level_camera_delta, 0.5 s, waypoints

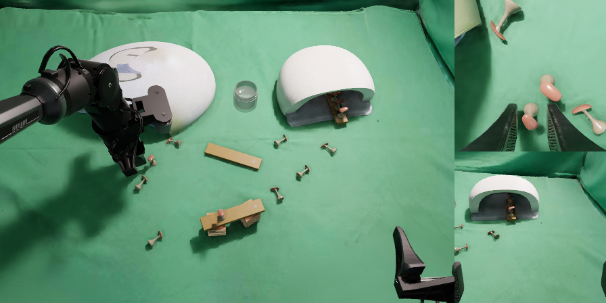R 281 529 180, -5 29 96, 100 -5 6, 100. L -166 652 375, 16 99 6, 30 1 -95, 21. Camera 681, 0 86 50, 100 0 0

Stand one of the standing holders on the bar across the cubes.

R500500500 L500500500500501501488
